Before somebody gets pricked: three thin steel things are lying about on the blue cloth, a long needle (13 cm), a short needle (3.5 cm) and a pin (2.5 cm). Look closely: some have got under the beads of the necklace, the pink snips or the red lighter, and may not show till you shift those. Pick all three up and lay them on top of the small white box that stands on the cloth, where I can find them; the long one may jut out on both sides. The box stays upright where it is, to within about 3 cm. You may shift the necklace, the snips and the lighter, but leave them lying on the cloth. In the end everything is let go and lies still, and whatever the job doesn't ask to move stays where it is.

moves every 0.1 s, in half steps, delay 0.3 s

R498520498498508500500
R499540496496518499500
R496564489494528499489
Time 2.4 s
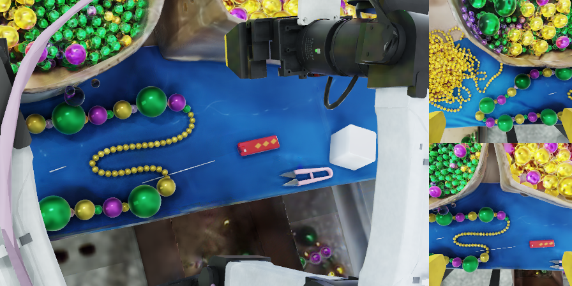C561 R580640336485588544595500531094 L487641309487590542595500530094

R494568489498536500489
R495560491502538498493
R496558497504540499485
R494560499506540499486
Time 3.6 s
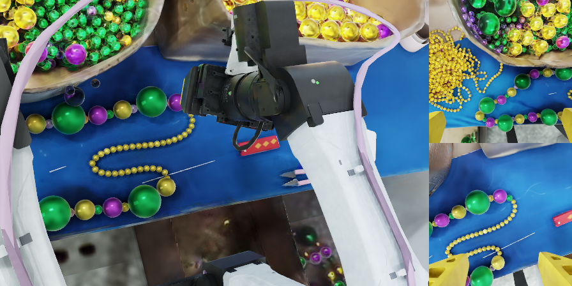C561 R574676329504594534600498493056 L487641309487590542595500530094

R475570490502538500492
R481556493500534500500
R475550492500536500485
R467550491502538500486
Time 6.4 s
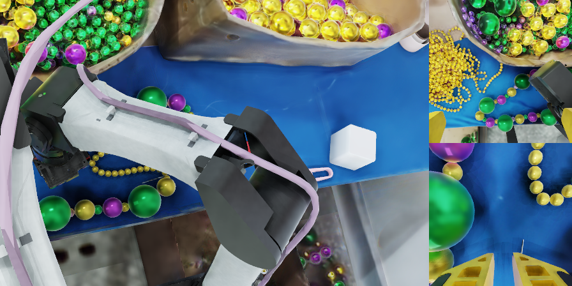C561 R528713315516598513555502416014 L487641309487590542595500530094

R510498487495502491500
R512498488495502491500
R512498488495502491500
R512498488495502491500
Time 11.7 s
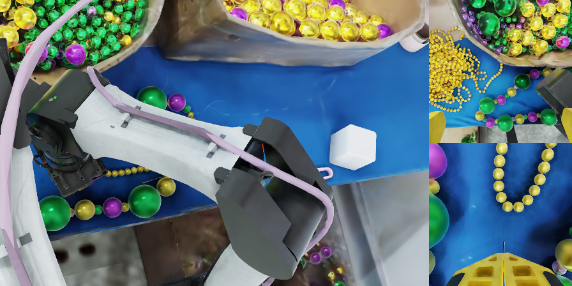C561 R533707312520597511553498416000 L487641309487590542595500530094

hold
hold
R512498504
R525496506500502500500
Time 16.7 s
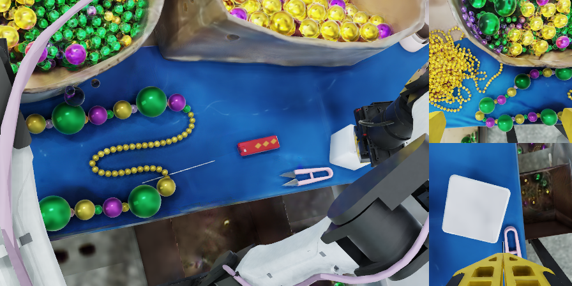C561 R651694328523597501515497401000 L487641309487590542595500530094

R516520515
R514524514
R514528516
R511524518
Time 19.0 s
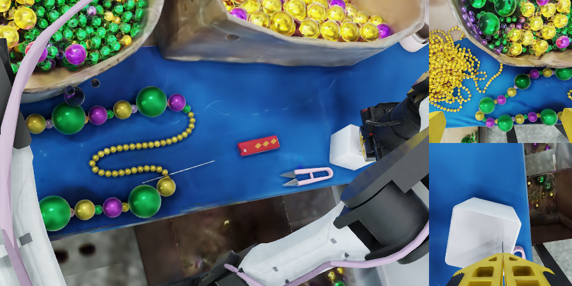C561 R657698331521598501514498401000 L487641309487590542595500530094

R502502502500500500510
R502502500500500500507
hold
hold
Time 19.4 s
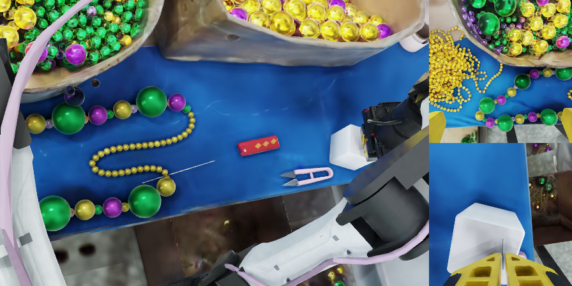C561 R658699332521598501514498401012 L487641309487590542595500530094

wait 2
R498490500
R496478501
R474478500500498498500
R450480499500494498500
R422488492501492496515
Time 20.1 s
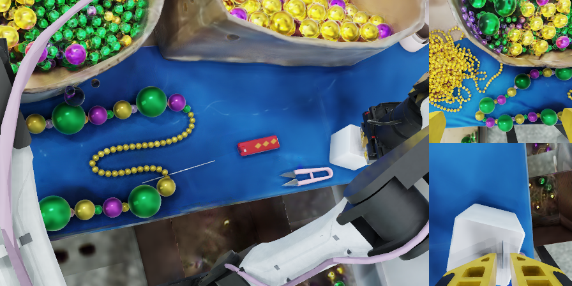C561 R658699332521598502514499401010 L487641309487590542595500530094

R404490494501490494515
R402492493503492492508
R438492495503498492500
R442496493501500490514
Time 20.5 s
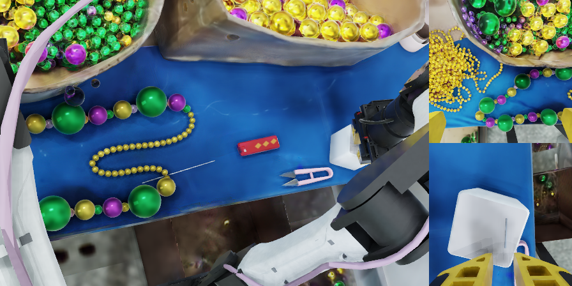C561 R649699331520598502520498402024 L487641309487590542595500530094

R438500493502500488514
R417506490502496488508
R434500492503498490500
R440500493503500490510
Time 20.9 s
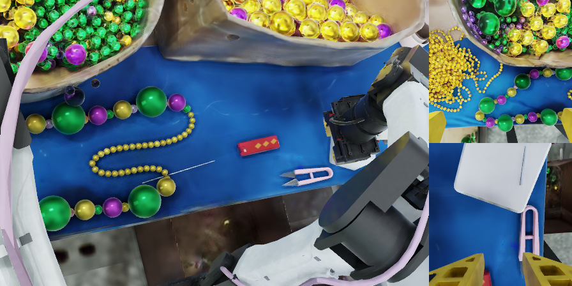C561 R638699332522598504525498403038 L487641309487590542595500530094

R438504493504500488510
R427508489504498488505
R437504489503498490500
R455502491505502491500
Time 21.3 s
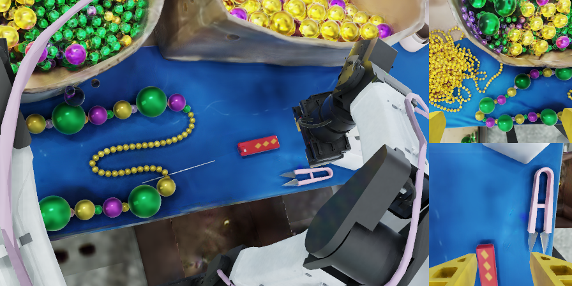C561 R625701332523597506530498405048 L487641309487590542595500530094

R465504491503504490500
R467506489503504490500
R473504490503504492500
R481500491503504492500
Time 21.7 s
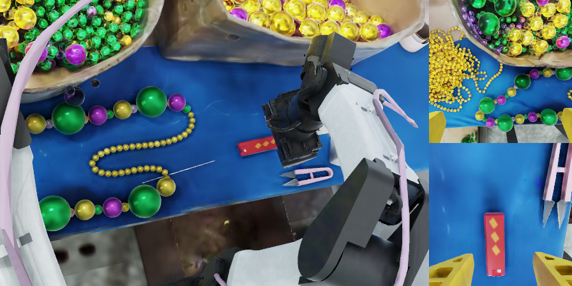C561 R615703331524597508535499406048 L487641309487590542595500530094

R485498492503504492500
R489498490503504492500
R492502489503504492500
R494506489501504492500
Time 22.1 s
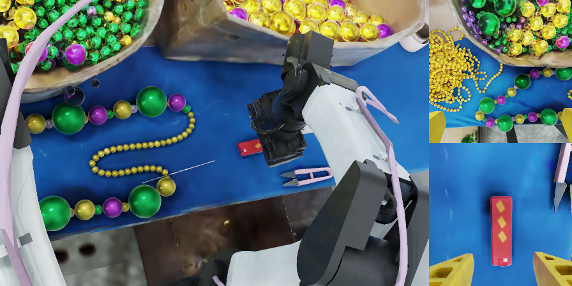C561 R611704332525596508535499406048 L487641309487590542595500530094

R494508489501502492500
R495506491501502492500
R499504490501504492500
R502500488501504494500
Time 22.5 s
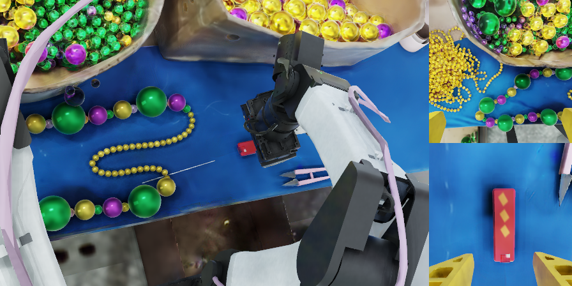C561 R609705331526596509535499407048 L487641309487590542595500530094

R504500488501504494500
R502500486499502494500
R504500488499502494500
R501498490
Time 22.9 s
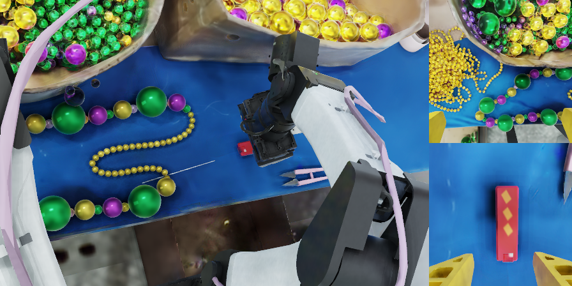C561 R608706332526596509535500406048 L487641309487590542595500530094

R503494494
R501496496
hold
hold
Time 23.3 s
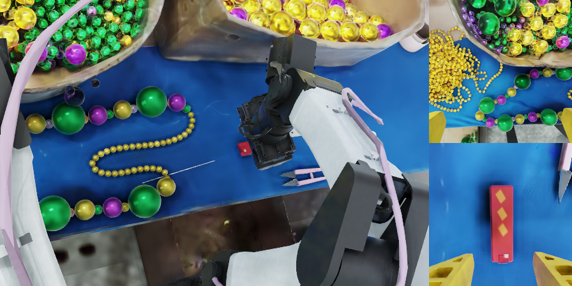C561 R609706330528596509535498406048 L487641309487590542595500530094

hold
hold
hold
R514516504501502494500
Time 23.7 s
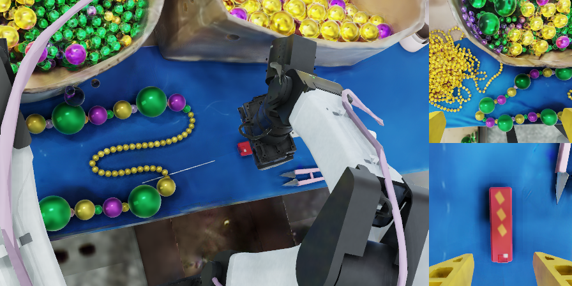C561 R609706330529595509534499406048 L487641309487590542595500530094

R527532508503502490500
R530544513504502488500
R530546517504502488500
R523534520505500493500
R517522519507500495500
R514514516505500497500
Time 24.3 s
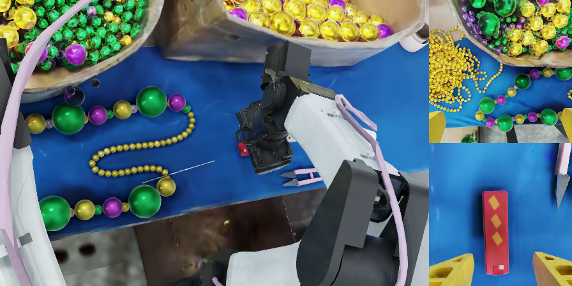C561 R611711330533594509533497406048 L487641309487590542595500530094

R510512512
R509512507500498498495
R509508505500498498495
R508508503500498498495
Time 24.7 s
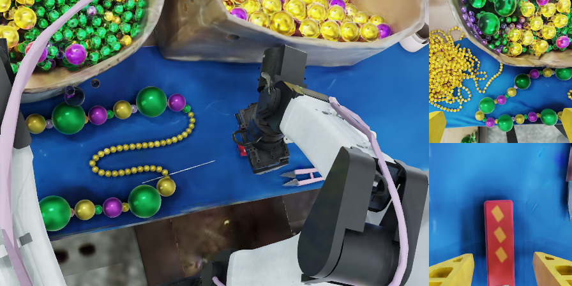C561 R612713331534593511533499406048 L487641309487590542595500530094

R508506503498500498495
R508506503498500500495
R508506503498500500495
R505502505500500500495
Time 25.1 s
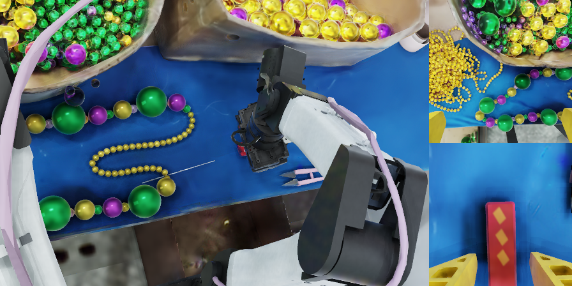C561 R612714332535593511533499406040 L487641308487590542595500530094

R503498507502498500495
R501498506502498500495
R501498504502500500495
R500498502500500500495
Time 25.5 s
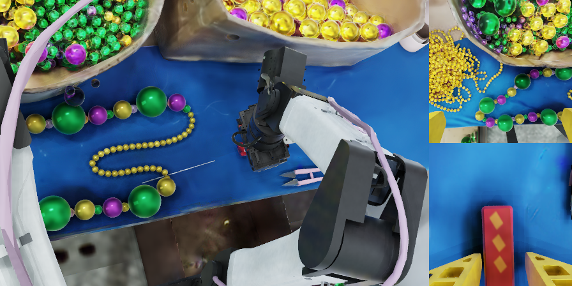C561 R613715331535593510533498406033 L487641308487590542595500530094

R500498502500500500495
R500498502500500500495
R500498502500500500495
R500498502500500500495
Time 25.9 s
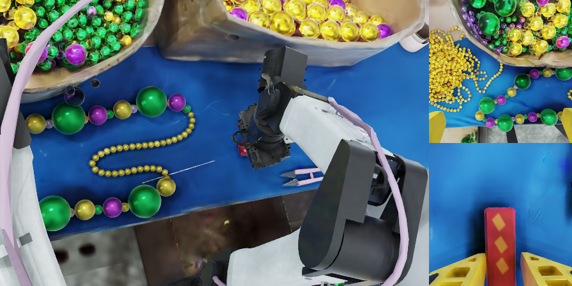C561 R613715332535593511534498406026 L487641308487590542595500530094

R500498502500500500495
R498500500500500500495
R498500498500500500495
R499488496500500500508
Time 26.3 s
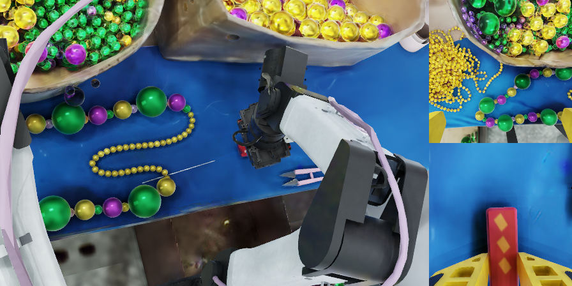C561 R613714332535593511534499406022 L487641308487590542595500530094

R499474496
R489474476
R480476461
R471488437
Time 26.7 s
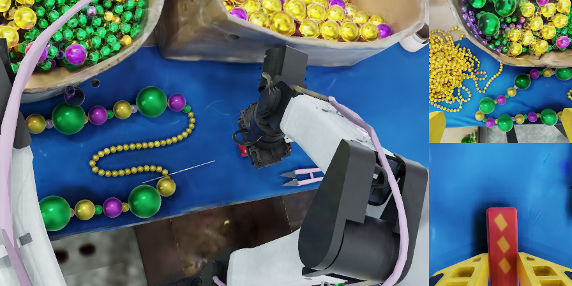C561 R613714332535593510534497406022 L487641308487590542595500530094

R465504422
R467510424
R479508448
R485508463
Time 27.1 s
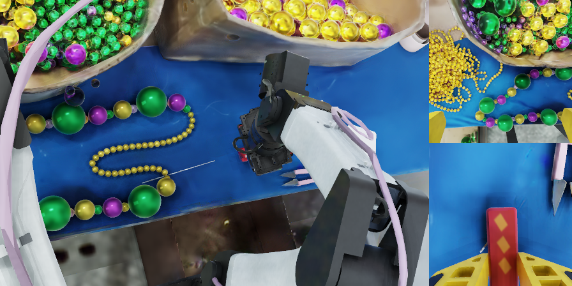C561 R610711325535593512535499406022 L487641308487590542595500530094

R490510470
R492514474
R495514481
R498510490502504498520
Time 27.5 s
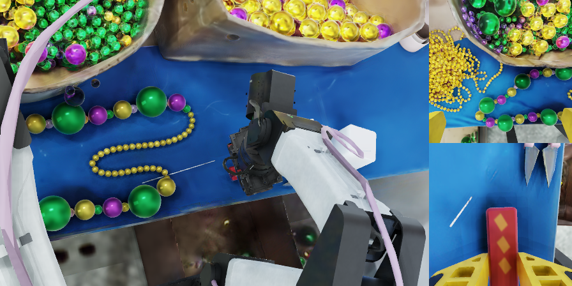C561 R607712319535593511535498406022 L487641308487590542595500530094

R499506494502502498520
R499502496502502498512
R497504495
R497504493
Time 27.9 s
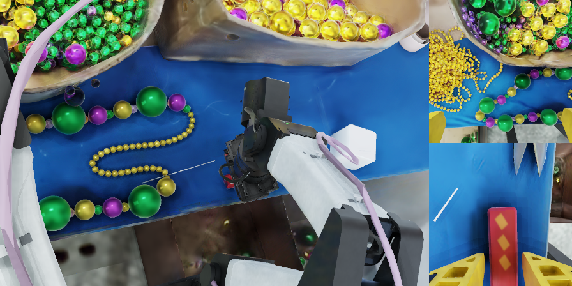C561 R607713318535593510534498406041 L487641308487590542595500530094

R497504493
R499496494
R501484496
R500472500
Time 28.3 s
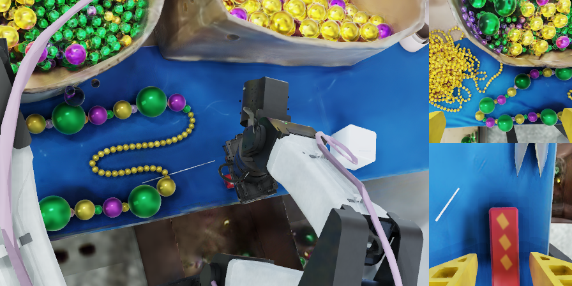C561 R606714317535593510534498406042 L487641308487590542595500530094

R500464500
R500468502
R500478502
R500488500
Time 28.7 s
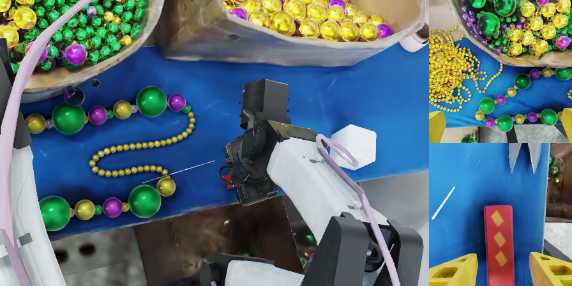C561 R606712317535593511533498406042 L487641308487590542595500530094

R500490500
R499490504
R499490506
R499490506
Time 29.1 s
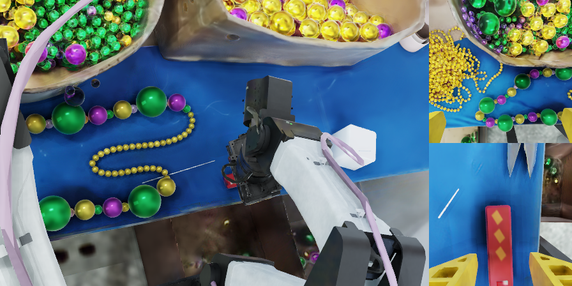C561 R606710316535593510533498406042 L487641308487590542595500530094

R499494504
hold
hold
hold
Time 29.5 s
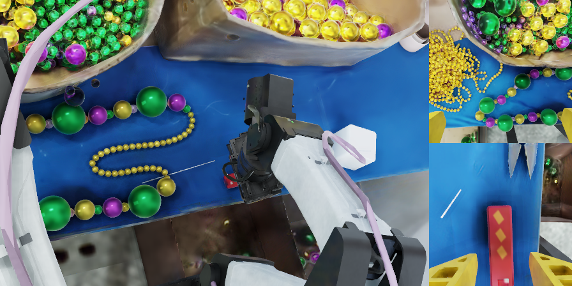C561 R606709317535593511533498406042 L487641308487590542595500530094

hold
R501500504499504504500
R503500509499510508500
R506500517495520519495
R505506521492530529495
R505510521490536537490
R497512520492536541493
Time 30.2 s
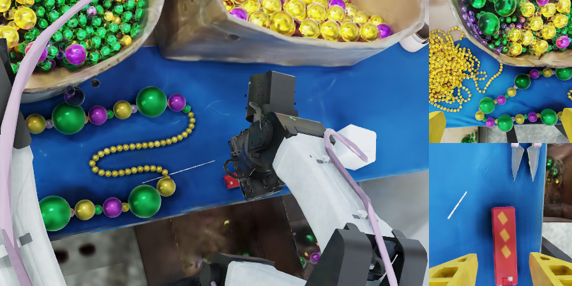C561 R607707319535593510530499405040 L487641308487590542595500530094

R493514517494536544489
R491514517494536544492
R491514517495538546488
R491512519497538546492
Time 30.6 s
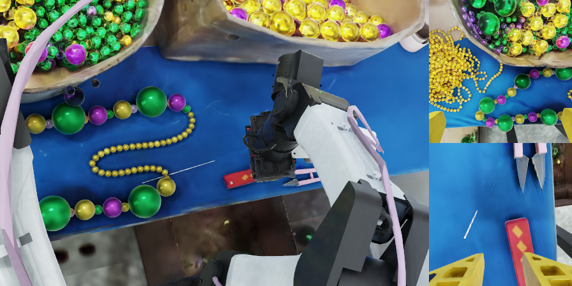C561 R610707324522598503512500401027 L487641308487590542595500530094

R489512519499538546492
R487514518501538545500
R484514512501528536500
R484514510501524535500
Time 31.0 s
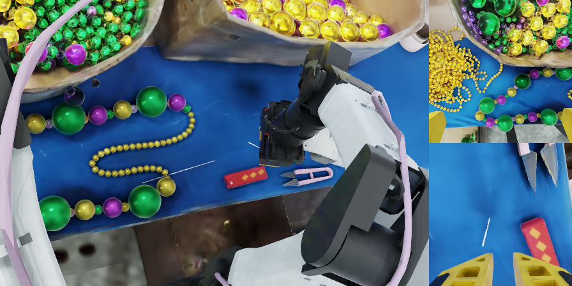C561 R612707329505600501492501400014 L487641308487590542595500530094

R484514510502522531500
R490514513502522531500
R489512508500518524500
R489516506501512522500
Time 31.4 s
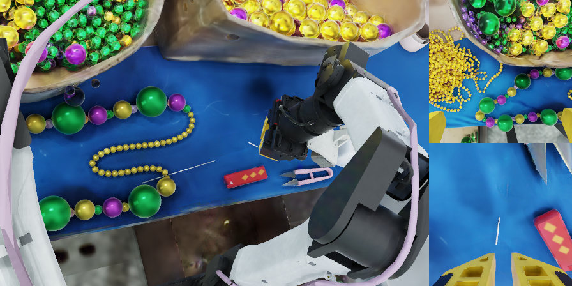C561 R612708332492600503479501402012 L487641308487590542595500530094

R488522502501510518500
R491524503500508516500
R492522501500506514500
R492520499500506512500
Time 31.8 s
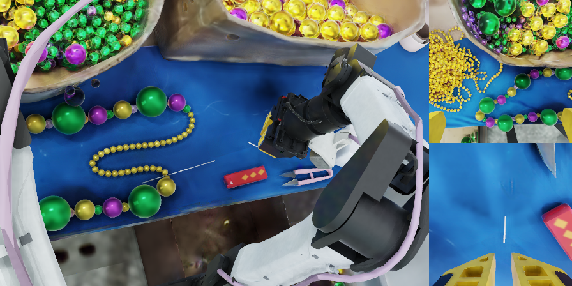C561 R612709333485599505472501404012 L487641308487590542595500530094

R492516499501504510500
R492514497499504510500
R491514495499504510500
R491514495499502510500
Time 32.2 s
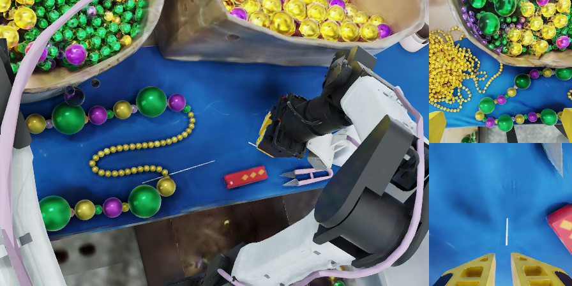C561 R612710334484599506470501404012 L487641308487590542595500530094

R493514493499502508500
R493512493497502506500
R495508493
hold
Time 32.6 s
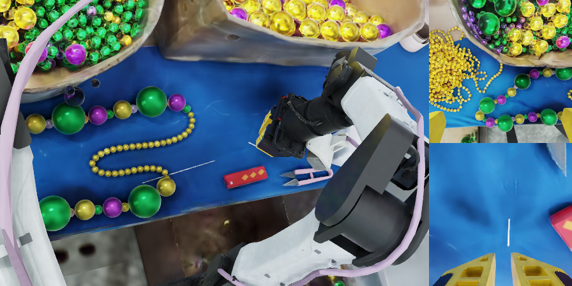C561 R612711334482598506469500405012 L487641308487590542595500530094

hold
hold
hold
R502504498
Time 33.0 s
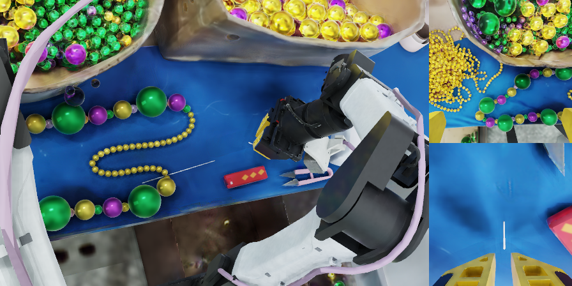C561 R611712333480598505469499405012 L487641308487590542595500530094

R505508497
R504514499
R504520499
R502522500
R502522502
R503514505
R503508505
